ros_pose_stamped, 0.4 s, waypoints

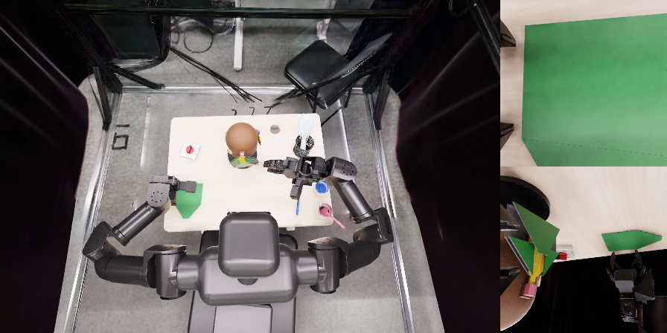R 405 -102 188, 25 86 -44, 13 42 90, 35. L 348 364 4, 2 14 -99, -100 7 -1, 73. Camera 25 1 1270, 33 -2 -94, -4 -100 1
right_pose: {position: {x: 0.4049, y: -0.1017, z: 0.1880}, orientation: {x: 0.123, y: 0.840, z: 0.524, w: 0.075}}
right_gripper: {position: 0.0348}
left_pose: {position: {x: 0.3482, y: 0.3645, z: 0.0037}, orientation: {x: -0.681, y: 0.729, z: 0.045, w: 0.057}}
left_gripper: {position: 0.0733}

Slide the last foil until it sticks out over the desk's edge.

right_pose: {position: {x: 0.4049, y: -0.1017, z: 0.1880}, orientation: {x: 0.123, y: 0.839, z: 0.525, w: 0.075}}
right_gripper: {position: 0.0338}
left_pose: {position: {x: 0.3441, y: 0.3591, z: 0.0037}, orientation: {x: -0.680, y: 0.729, z: 0.050, w: 0.052}}
left_gripper: {position: 0.0731}
